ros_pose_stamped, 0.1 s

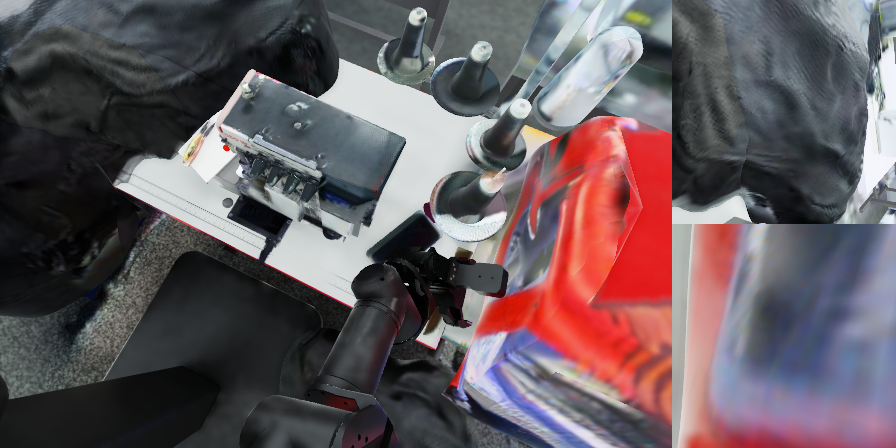R 409 -567 14, 11 -71 -69, -99 -16 1, 96. L 363 334 307, 80 -20 -57, -26 -97 -2, 107. Camera 220 -345 783, 26 13 -96, 44 -90 0
right_pose: {position: {x: 0.4085, y: -0.5671, z: 0.0138}, orientation: {x: 0.701, y: -0.596, z: 0.295, w: 0.257}}
right_gripper: {position: 0.0957}
left_pose: {position: {x: 0.3635, y: 0.3344, z: 0.3067}, orientation: {x: 0.878, y: -0.120, z: 0.460, w: 0.049}}
left_gripper: {position: 0.1074}

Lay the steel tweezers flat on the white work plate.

right_pose: {position: {x: 0.4106, y: -0.5596, z: 0.0098}, orientation: {x: 0.664, y: -0.639, z: 0.280, w: 0.269}}
